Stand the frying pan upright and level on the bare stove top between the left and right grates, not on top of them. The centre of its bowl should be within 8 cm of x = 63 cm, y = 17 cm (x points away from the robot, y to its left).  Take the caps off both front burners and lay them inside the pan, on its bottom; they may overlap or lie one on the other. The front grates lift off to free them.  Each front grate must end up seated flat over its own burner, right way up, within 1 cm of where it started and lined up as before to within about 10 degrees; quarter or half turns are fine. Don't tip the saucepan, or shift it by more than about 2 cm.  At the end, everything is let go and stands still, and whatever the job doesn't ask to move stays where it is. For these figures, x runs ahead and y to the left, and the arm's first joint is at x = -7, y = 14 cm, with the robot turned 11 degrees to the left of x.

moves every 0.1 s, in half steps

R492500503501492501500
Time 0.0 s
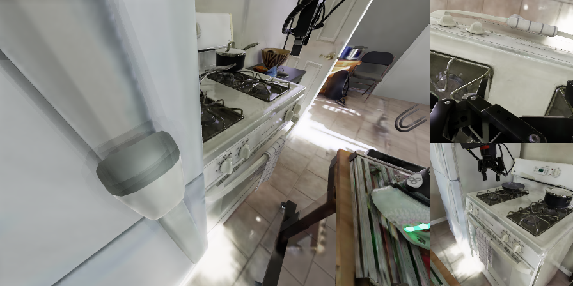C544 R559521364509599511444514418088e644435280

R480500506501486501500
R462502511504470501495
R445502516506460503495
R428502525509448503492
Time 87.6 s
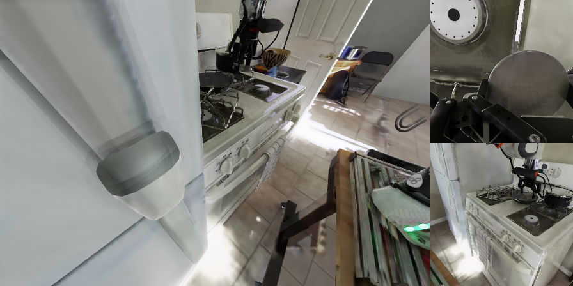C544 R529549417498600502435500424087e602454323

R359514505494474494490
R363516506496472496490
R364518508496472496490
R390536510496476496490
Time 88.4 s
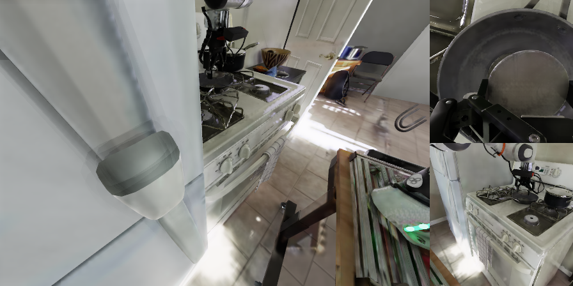C544 R501557415501600501447501415087e586473331

R489578514497492500490
R490562513499494501490
R492550511497494503490
R493542510497494503490
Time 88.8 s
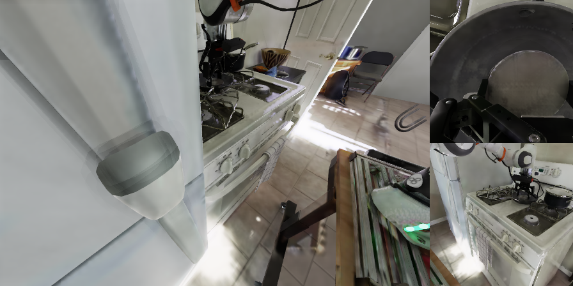C544 R500565416501600501448502415087e584477332

R493538507497494503490
R494532506497494503490
R494526506497494503490
R496522504497494503490
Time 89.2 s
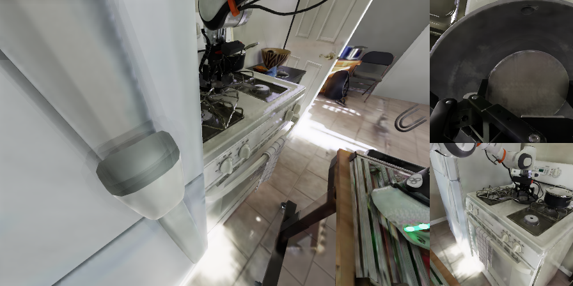C544 R500567416501600501448502415087e584478333

R496518504497494503490
R496518504496494501514
R497518503496494501500
R497516506496494501500
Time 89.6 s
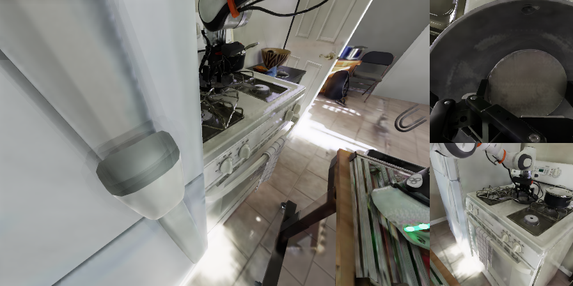C544 R500568416501600501449501414089e584478333

R497512506
R497506506
R497504503
hold
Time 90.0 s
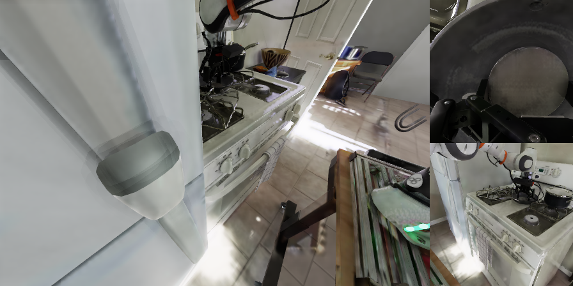C544 R500569417500600500450500413089e584480334

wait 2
R501498496
R503498497
R503498497
R504498496
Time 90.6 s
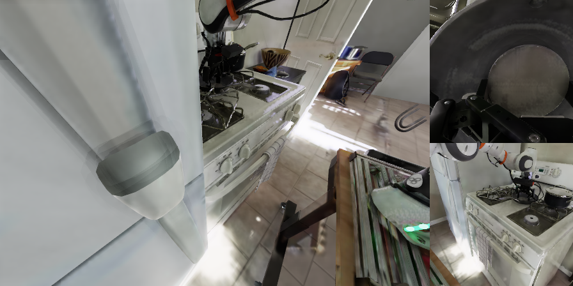C544 R499569417500600500451500413089e584480334

R503498497
hold
hold
hold
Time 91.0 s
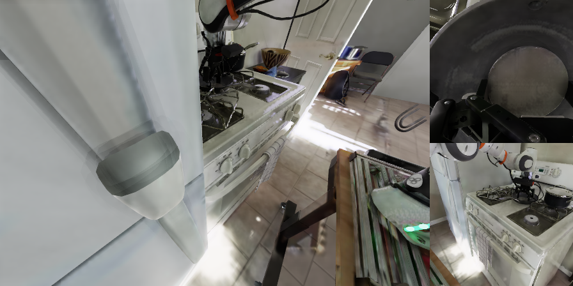C544 R500569417501600500451500413089e584480334

R501480499
R501458499
R500422497
R501392496
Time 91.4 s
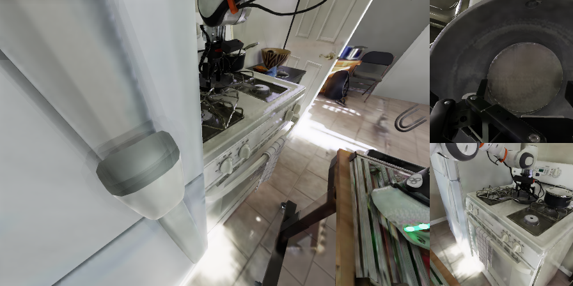C544 R499564417501600499451500413089e584479334

R501382473501496501500
R499382452501490501500
R493410407500474500500
R491436366500458497500
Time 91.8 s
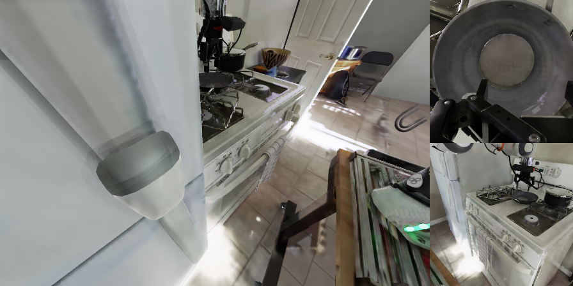C544 R496548411499600499457499410089e586473330

R493460335501448496500
R496472318501444496500
R500480319504444499500
R504486323504444501500
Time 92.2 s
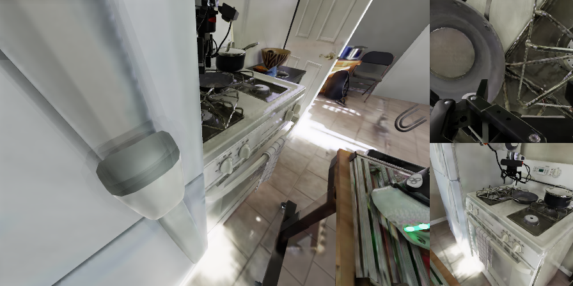C544 R491543385501600498483498401089e589462320

R512504350504452501500
R515518372504460501500
R518536401506476503500
R516550418506486503500
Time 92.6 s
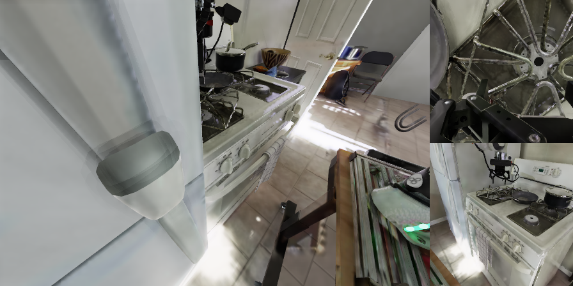C544 R489544367502600498501498400089e592455313

R515552439506494503500
R513550452504498504500
R512530470504500504500
R512514484504502504500
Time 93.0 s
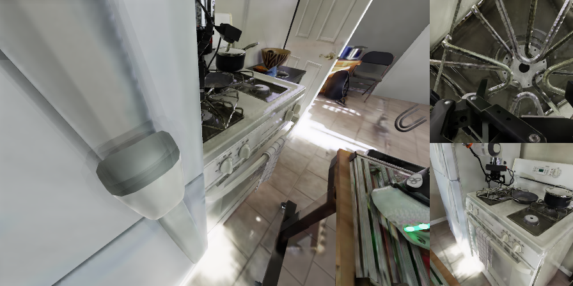C544 R489552359502600497505497400089e593453310

R513500493506504506500
R510494496506504506500
R510494496506504506500
R508496497506504503500
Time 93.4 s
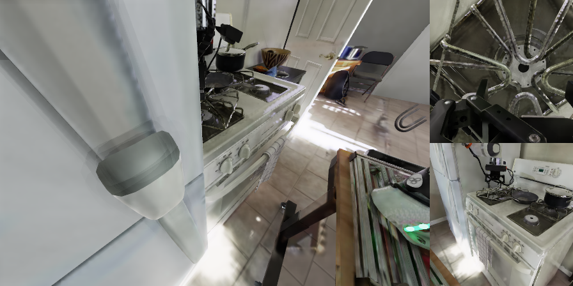C544 R490552359501600498505498400089e593453310

R511498497504504501500
R510502496
R507504496
R503506497
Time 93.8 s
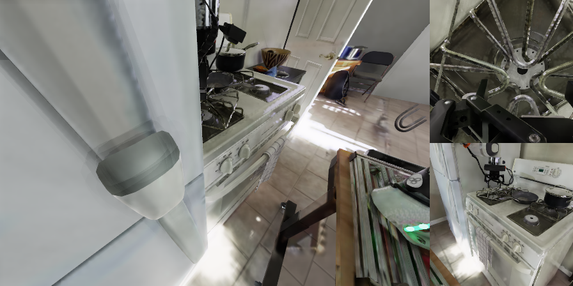C544 R491552358500600500504500400089e595451309

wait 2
R497500503
R496500504
R496500504
R496500504
R496500504
R496500504
R496500504
R497500503
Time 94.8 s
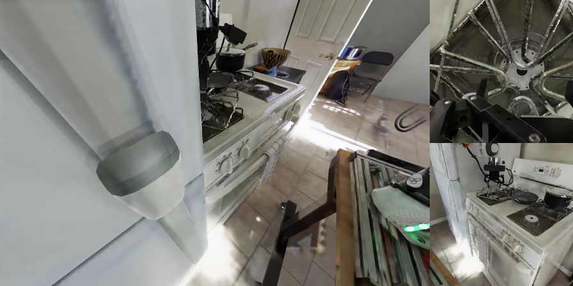C544 R491552358500600500504500400089e595451309

hold
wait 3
R500510500
R500518500
R500524500
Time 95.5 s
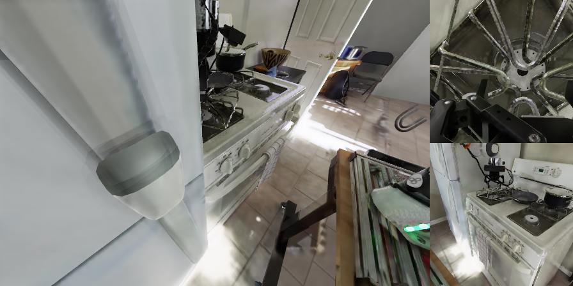C544 R491553358501600500504500400089e594451309

R499526501
R497526503
R497526503501502501500
R499518501
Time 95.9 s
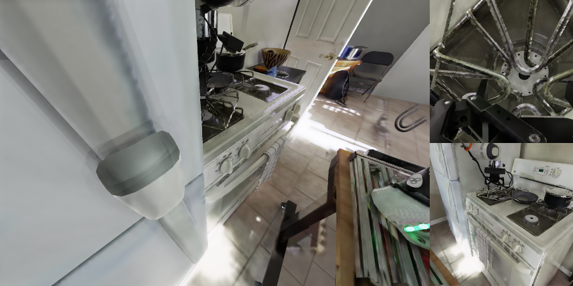C544 R491557358502600499504499400089e593453310

R500512500
R500504500
hold
R500500500501502504460
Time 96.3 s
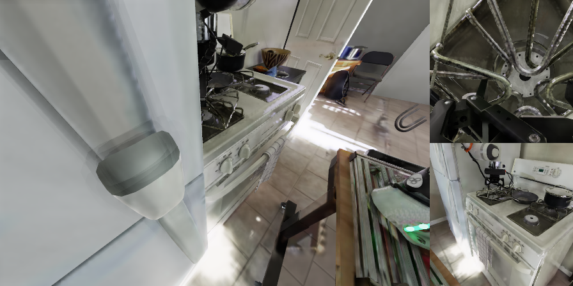C544 R491558358501600499504499400087e593453310

R500500500501502504460
R504502499501500501460
R506502497501500501460
R507504496500500500460
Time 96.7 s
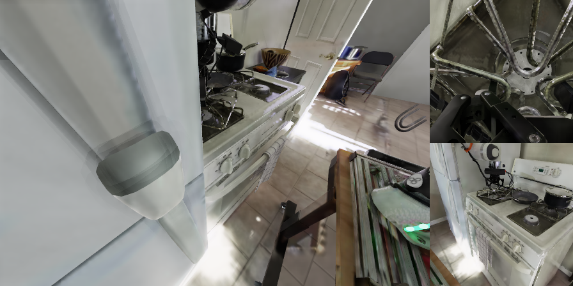C544 R490557359500600500503500400068e593453310

R507502496500500500460
R507502496500500500460
R507504496
R507504496
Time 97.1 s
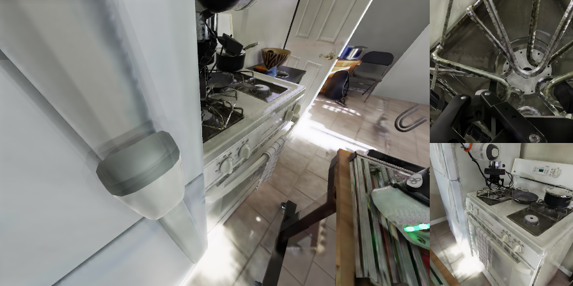C544 R490557359500600500503500400068e593453310

R506504497
R506504497
R506484497
R506464497
R507428496
R508392497
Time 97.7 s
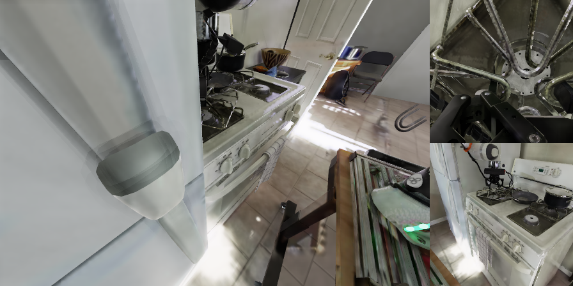C544 R491556358500600500503500400068e594452309

R518362507
R529344519500502500490
R553364546499508501490
R576392571497514500490
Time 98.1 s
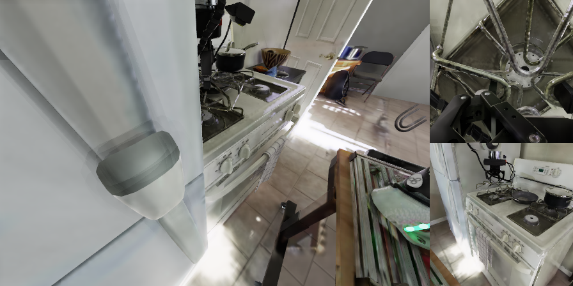C544 R496541361500600502500502400068e600448307

R598428592497518500490
R612452600494520500490
R616466599493518502490
R615466594494516503490
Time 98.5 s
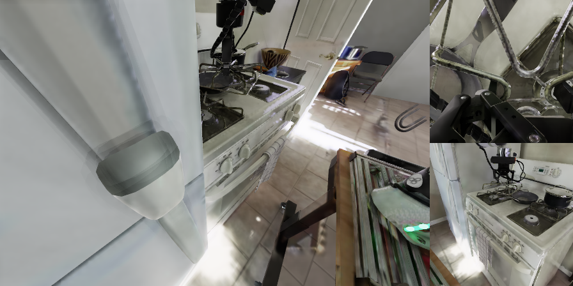C544 R513539379503600502487503401068e606445309

R610462590494516506490
R605460590496516507490
R602458590496516507490
R601460595497516509490
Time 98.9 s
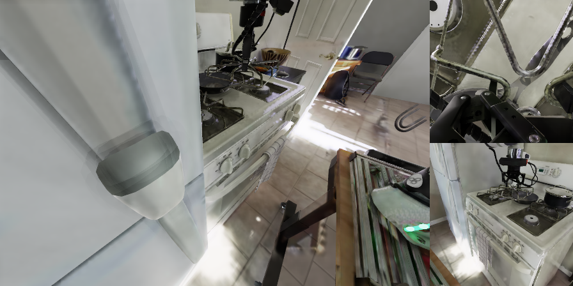C544 R532539394504600501475502403068e611444311

R598460597497516509490
R596462599497516509490
R595462600499514510490
R592462603499514510490
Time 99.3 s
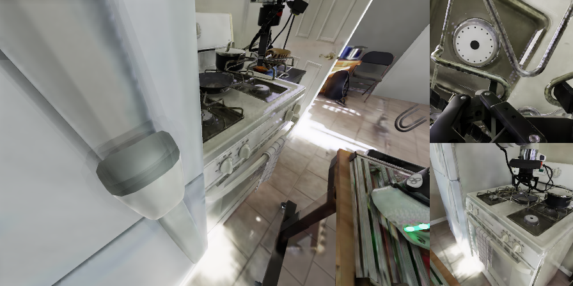C544 R550538409504600501464502407068e615443314

R584470600499514510490
R572480598499516510490
R545504583500510508490
R522528569500504508490
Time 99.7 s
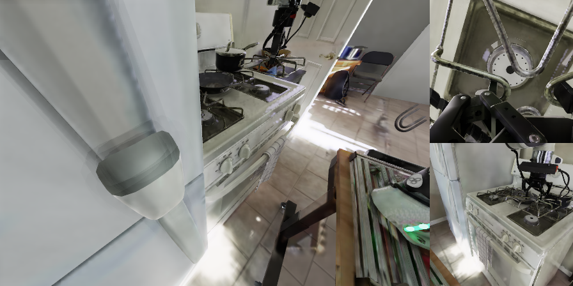C544 R566540420504600500455502411068e617444317

R495548548499498507490
R482562533499494507490
R475558523499494507490
R473550519500494508490
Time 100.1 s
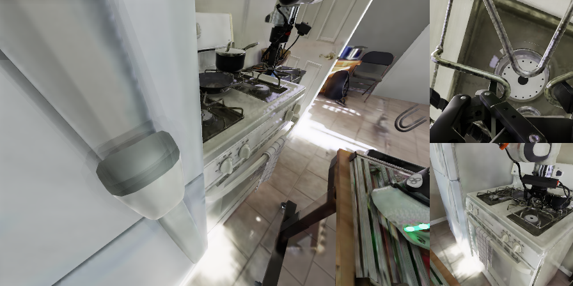C544 R567553423504600499454501411068e615447322

R471534516500494508490
R468520513500494508490
R463510512500494508490
R462506511500494508490
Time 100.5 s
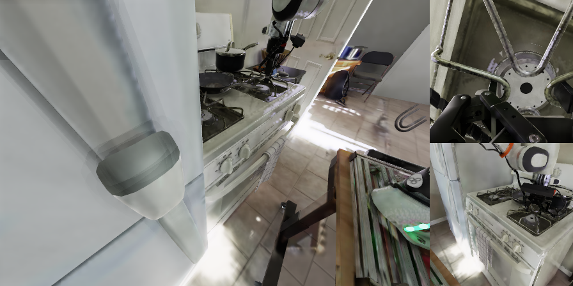C544 R566561423504600499454501411068e613449324

R463496512500494508490
R468486513500494508490
R471478513500494508490
R472474515500496508490
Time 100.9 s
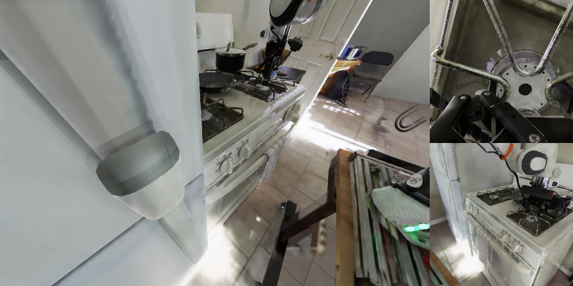C544 R565564423504600499454501411068e612450325

R473472513500496508490
R473472513500496508490
R476474513502496507490
R483478512500496506490
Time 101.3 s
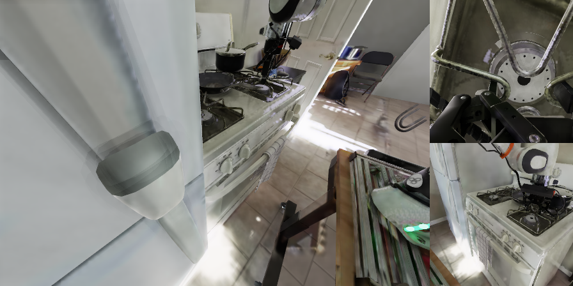C544 R562562424501600500455501410068e612450325

R493486507
R501494501
R506500497
R507502496
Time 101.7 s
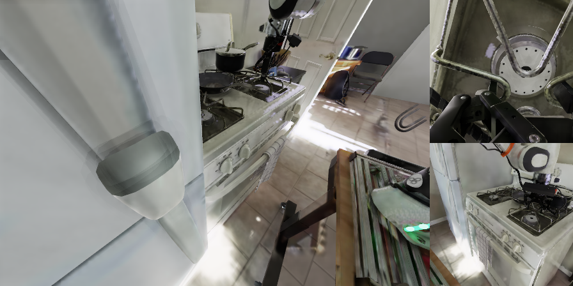C544 R562560425500600501456500410068e612450325

R504502496
hold
hold
hold
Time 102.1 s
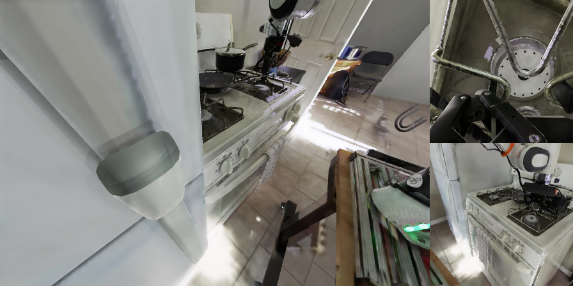C544 R562560425500600499456500410068e612450325

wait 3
R499512499
R494520497
R493528496
R491532497
R491530497
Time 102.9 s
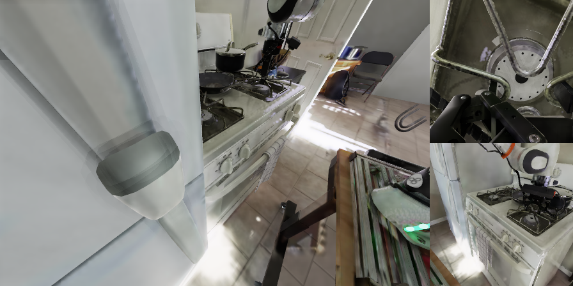C544 R562563423501600498457498410068e611451326

R492526500
R493524502
R494522503506502503490
R494518503506502503490
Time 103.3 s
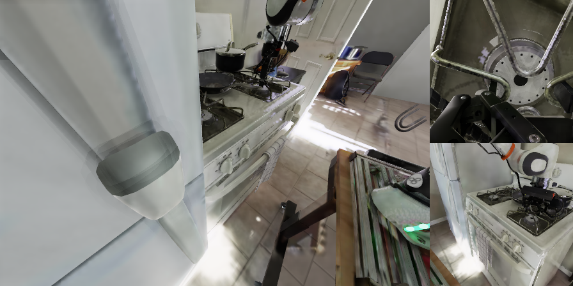C544 R561565423501600497457498410068e611452327

R494518503506502503490
R494518503506502503490
R494518503506502503490
R494518503506502503520
R494518503504502501520
R494518503504502501520
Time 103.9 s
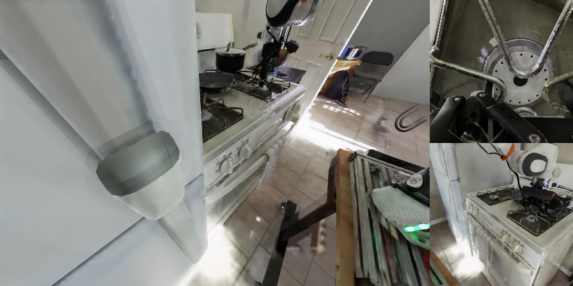C544 R561566423500600498457498410080e611452327

R496514504506502500513
R499506501
hold
hold
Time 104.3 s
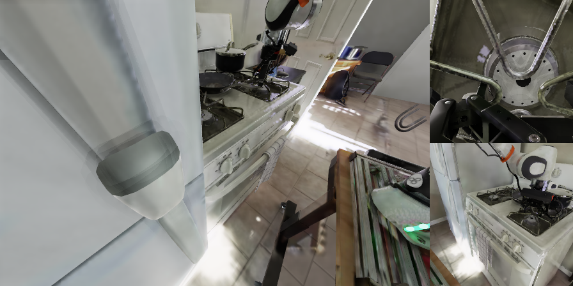C544 R561567424500600499456499410088e610452327

hold
hold
R501498496
R501498496
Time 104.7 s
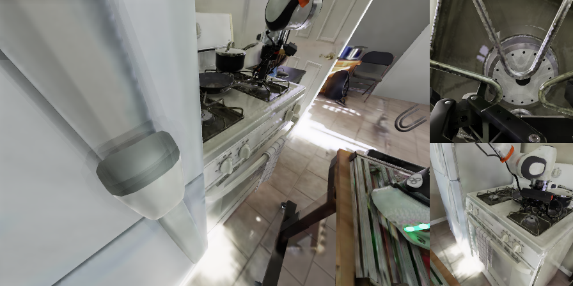C544 R560567424500600500456500410088e610452327

R503498497
R504498499
R504498499
R504500499
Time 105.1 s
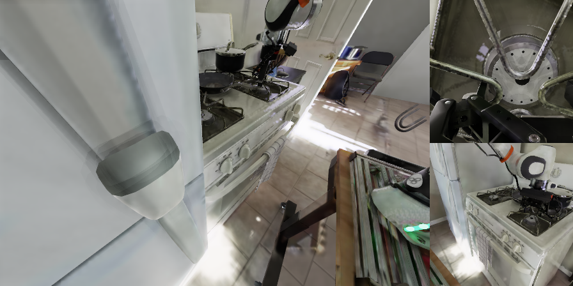C544 R560567424500600500456501410088e610452326

R504500499
R504500499
R504500499
R504502499
R504502499
R504504499
R504504499
R504502499
R504502499
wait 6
R503482497
R503462497
R504428490
R503400486
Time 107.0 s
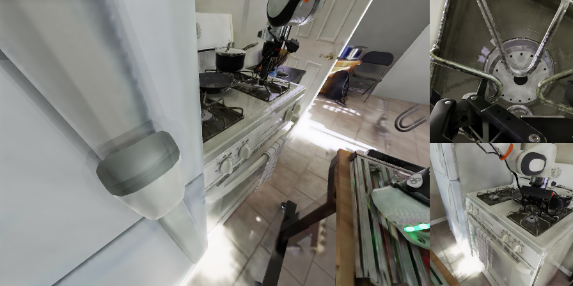C544 R561564423501600500456500410088e611451325

R499386460499504501500
R496384438500508503500
R496392401501512501500
R498402370501514501500
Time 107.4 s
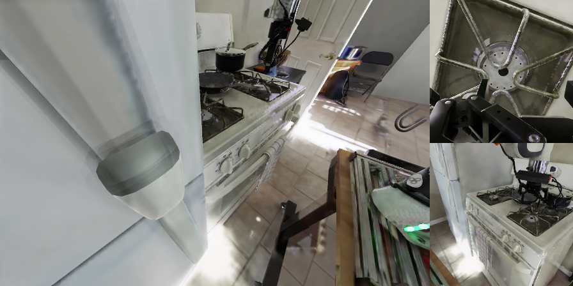C544 R562546415501600499452500412088e618444315

R499408349501516501500
R502410337501518501500
R503418350501516501500
R505424363503514503500
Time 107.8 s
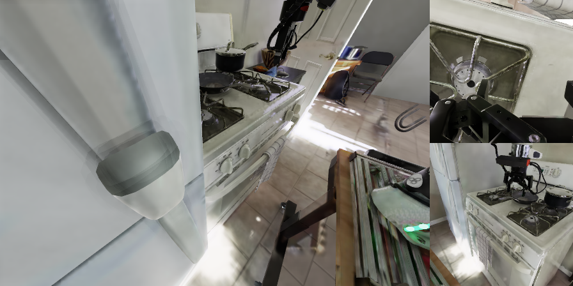C544 R562534394502600499444500417088e628437300

R503442394503510503500
R502456421503508503500
R499474452
R495488476
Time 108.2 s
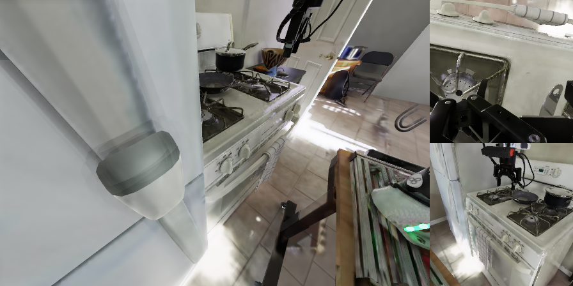C544 R563527382501600499441500419088e636435291

R493494490
R489496497
R489496500
R487494502
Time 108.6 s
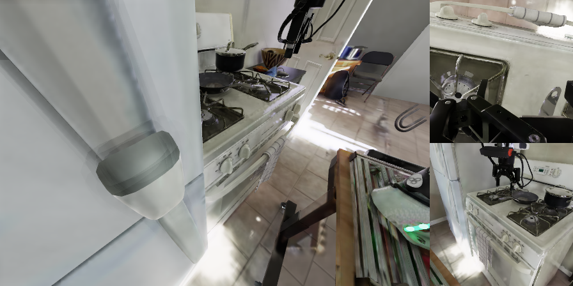C544 R563527381501600499440500420088e636435290

R487494502
R489494503
R492494506
R496494507
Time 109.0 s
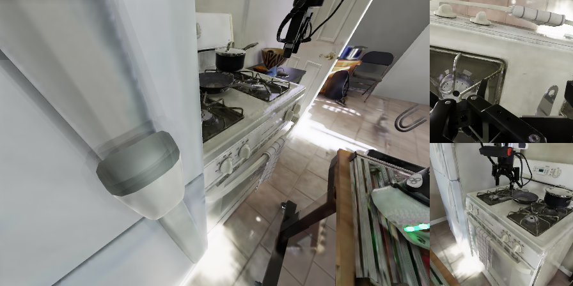C544 R562527380501600500441500419088e636435290

R497496509
R499500507
R500502506
R500502503
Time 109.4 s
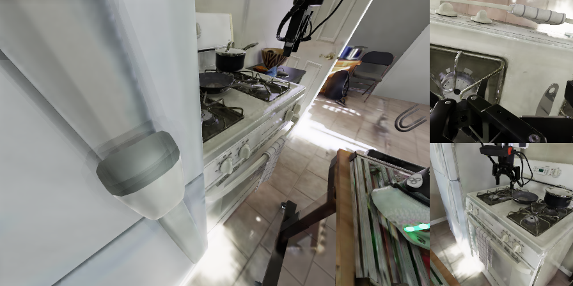C544 R562526381501600500441500420088e636435290

R500504503
hold
hold
hold
R497502500
R497504500
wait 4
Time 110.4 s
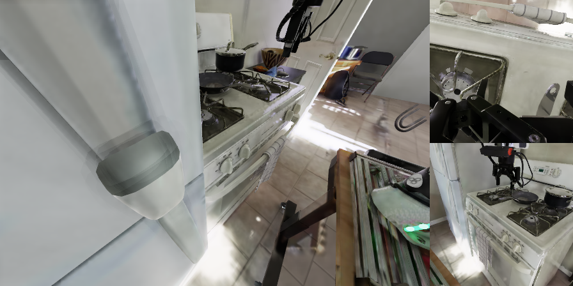C544 R562527381501600500441500420088e636435290

hold
hold
hold
hold
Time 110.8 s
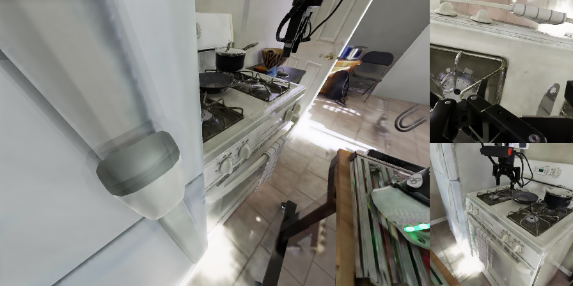C544 R562527381501600500441500420088e636435290

hold
hold
hold
hold
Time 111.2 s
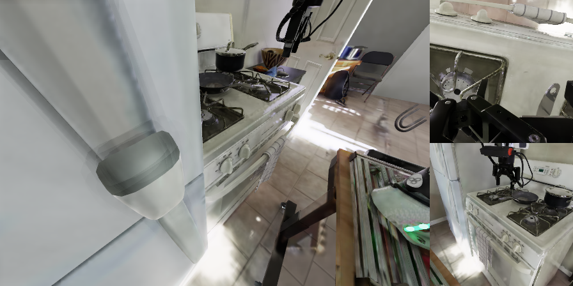C544 R562527381501600500441500420088e636435290

hold
hold
hold
hold
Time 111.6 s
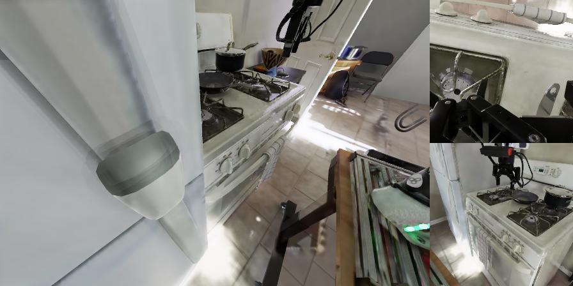C544 R562527381501600500441501420088e636435290

done
